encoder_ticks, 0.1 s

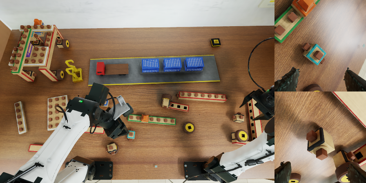R joints -40 116 89 -83 -2 17, 233 -434 90, -24 24 -94, -83 -56 7, 66. L joints -17 74 46 -59 35 33, 165 100 111, -13 -56 -82, -73 -50 46, 54. Camera 60 36 785, 36 1 -93, 0 -100 -1
1593,3365,3057,1105,2026,2239,66,1857,2895,2566,1373,2446,2428,54

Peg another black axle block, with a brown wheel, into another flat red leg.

1562,3314,3019,1142,1982,2389,65,2005,2818,2526,1303,2395,2347,53
